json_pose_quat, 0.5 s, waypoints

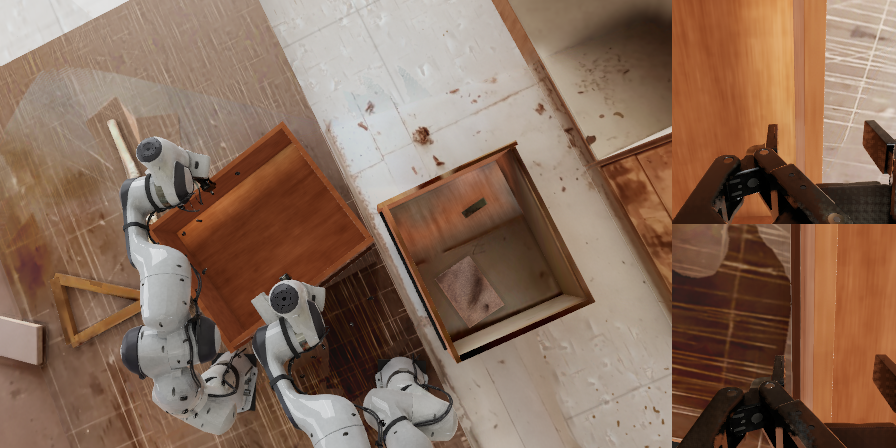R 311 23 235, -6 8 -99, 79 62 0, 65. L 685 342 232, -1 0 -100, 78 62 0, 66. Camera 440 -208 1500, 7 9 -99, 1 -100 -9
{"right": {"position": [0.311, 0.023, 0.235], "rotation": [0.045, -0.437, -0.898, -0.022], "gripper": 0.065}, "left": {"position": [0.685, 0.342, 0.232], "rotation": [0.003, -0.436, -0.900, 0.001], "gripper": 0.066}}

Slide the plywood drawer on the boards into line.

{"right": {"position": [0.312, 0.023, 0.216], "rotation": [0.048, -0.438, -0.898, -0.021], "gripper": 0.055}, "left": {"position": [0.686, 0.342, 0.213], "rotation": [0.002, -0.435, -0.900, 0.001], "gripper": 0.055}}
